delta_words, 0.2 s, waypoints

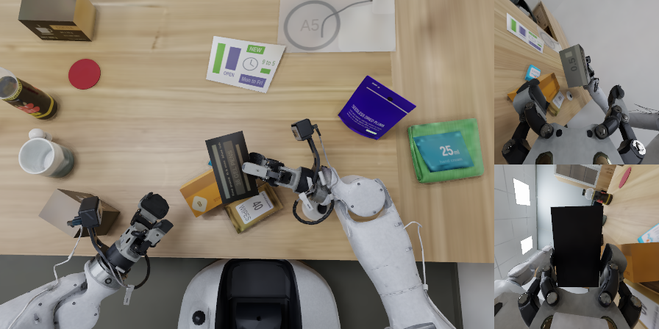R -32 680 115, -96 -11 26, -4 97 25, 84. L -188 656 26, 67 -5 74, 37 -84 -39, 114. Camera 866, -4 98 17, 100 4 0

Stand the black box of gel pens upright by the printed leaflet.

R left 16 up 8 near 4 tipnear 3 tipleft 7 close 32 L right 13 down 2 away 6 tipnear 6 cw 3 tipright 4 close 1
